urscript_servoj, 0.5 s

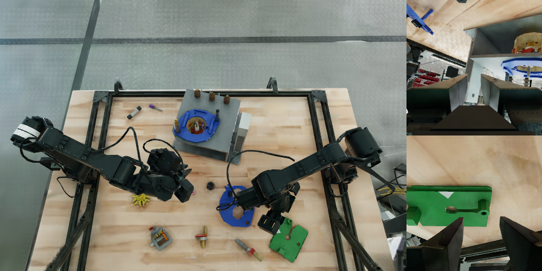R joints 19 106 67 -68 -25 48, -150 -245 64, -30 -39 -87, 83 -56 -4, 34. L joints -20 86 58 -25 -40 -53, -25 80 178, 44 -67 -60, 73 65 -19, 16. Camera -310 19 1023, 43 1 -90, 0 -100 -1
servoj([0.3384, 1.8571, 1.1660, -1.1953, -0.4280, 0.8418]) # right
rq_move(146) # right
servoj([-0.3514, 1.5009, 1.0103, -0.4345, -0.6956, -0.9293]) # left
rq_move(204) # left

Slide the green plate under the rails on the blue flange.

servoj([0.3477, 1.8639, 1.1541, -1.2007, -0.4236, 0.8512]) # right
rq_move(149) # right
rq_move(205) # left
